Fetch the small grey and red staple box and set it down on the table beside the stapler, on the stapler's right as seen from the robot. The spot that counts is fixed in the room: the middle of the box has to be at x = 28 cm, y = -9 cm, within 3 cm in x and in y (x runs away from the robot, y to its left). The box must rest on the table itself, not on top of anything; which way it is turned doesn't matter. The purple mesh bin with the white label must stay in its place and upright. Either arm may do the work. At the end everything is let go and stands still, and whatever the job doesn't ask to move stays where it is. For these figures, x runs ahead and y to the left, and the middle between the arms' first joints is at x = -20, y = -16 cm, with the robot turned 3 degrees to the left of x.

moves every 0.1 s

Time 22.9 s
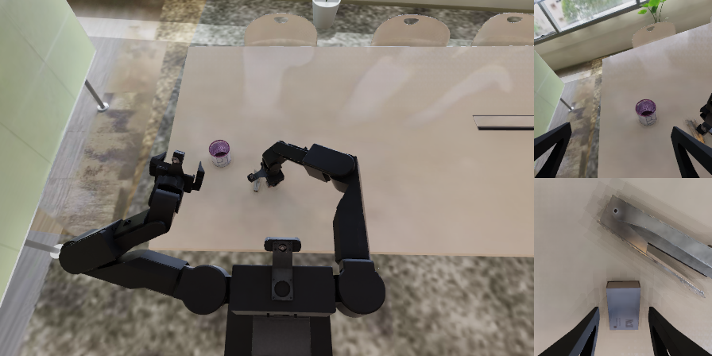C561 R495785406500600499461501592045e551702373 L429686374504533594594532485099e362700304

R503439502
R503437502
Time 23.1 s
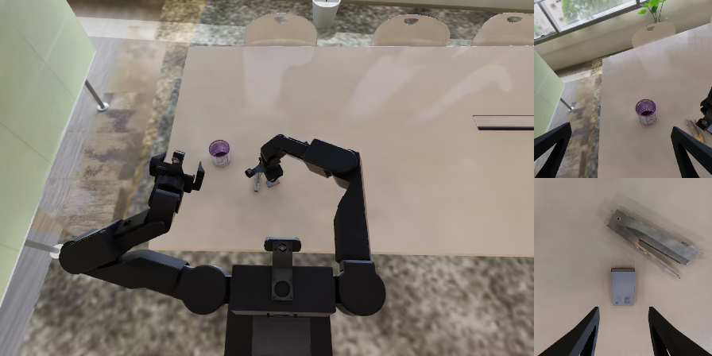C561 R494777406500600499460501592045e551697373 L429686374504533594594532485099e362700304

R506441503
R508464502e509479495
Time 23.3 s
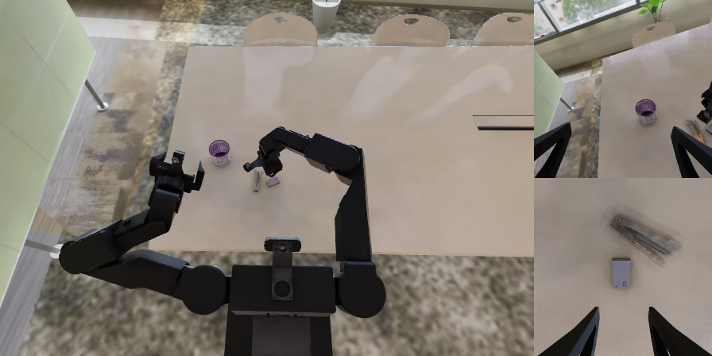C561 R493766406499600500459500591045e551689371 L429686374504533594594532485099e362700304

R509485502e510492498
R507498498
